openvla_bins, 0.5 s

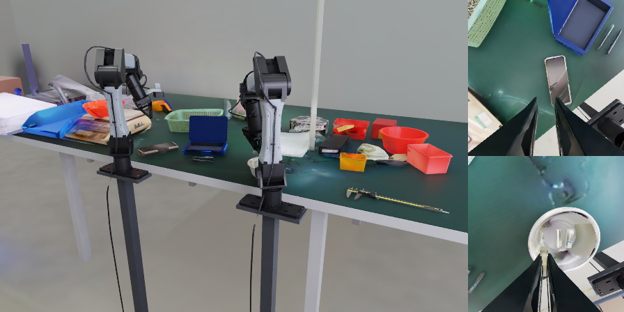R 94 -24 1367, 15 90 41, 53 27 -80, 9. L -378 -184 1603, 35 82 45, 38 31 -87, 28. Camera 559, -1 -93 -36

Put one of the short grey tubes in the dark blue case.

84 118 165 142 63 99 0 128 128 128 128 128 128 72
